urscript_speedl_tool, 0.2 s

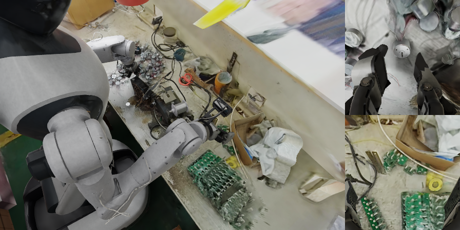R 191 756 402, 65 59 48, 61 -2 -79, 121. L -228 947 845, 5 98 17, 96 1 -30, 32. Camera 985, 0 86 52, 100 1 0

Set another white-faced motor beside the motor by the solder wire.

speedl(in_tool([0.000, 0.000, 0.000, 0.00, 0.00, 0.00]), a=5) # right
rq_move(0) # right
speedl(in_tool([-0.006, -0.003, 0.037, 0.00, 0.01, 0.01]), a=5) # left
rq_move(189) # left
